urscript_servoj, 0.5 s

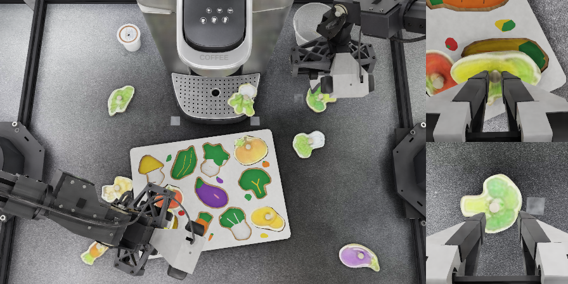R joints -42 6 30 11 64 -141, 167 -214 52, -26 -3 -96, -4 100 -1, 28. L joints -20 8 32 4 42 -1, -114 110 39, 0 -17 -98, -93 36 -7, 10. Camera -138 -1 792, 25 1 -97, 0 -100 -1
servoj([-0.7353, 0.1133, 0.5306, 0.1990, 1.1246, -2.4577]) # right
rq_move(156) # right
servoj([-0.3518, 0.1327, 0.5500, 0.0682, 0.7260, -0.0229]) # left
rq_move(220) # left

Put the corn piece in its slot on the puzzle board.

servoj([-0.7498, 0.1582, 0.5738, 0.2038, 1.0393, -2.4893]) # right
rq_move(153) # right
servoj([-0.3692, 0.1697, 0.5441, 0.0753, 0.6892, -0.0243]) # left
rq_move(255) # left
